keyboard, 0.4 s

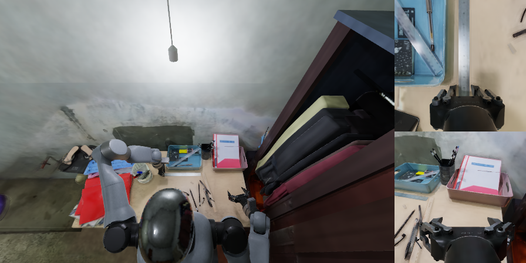R 280 1097 355, -21 59 78, 97 2 25, 102. L -249 1224 514, 9 100 0, 2 0 -100, 35. Camera 1238, 1 79 62, 100 -2 0

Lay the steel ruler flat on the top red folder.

L> f2 w1
